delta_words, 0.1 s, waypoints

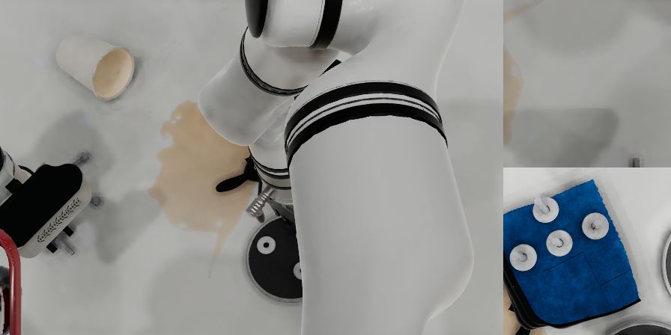R -70 853 334, 1 100 1, 78 0 -63, 28. L -370 860 346, 0 100 0, -68 0 -73, 20. Camera 871, -14 89 43, 99 15 0

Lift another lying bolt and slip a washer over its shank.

R down 2 tipaway 0 close 13 L left 1 down 3 tipaway 0 close 20
